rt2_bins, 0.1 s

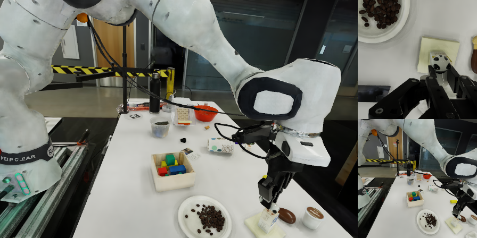R 666 -224 108, 1 -4 -100, 90 43 -1, 23. Camera 351 -505 463, 18 90 -40, 98 -16 9

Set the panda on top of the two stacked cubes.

0 129 126 127 128 128 128 255
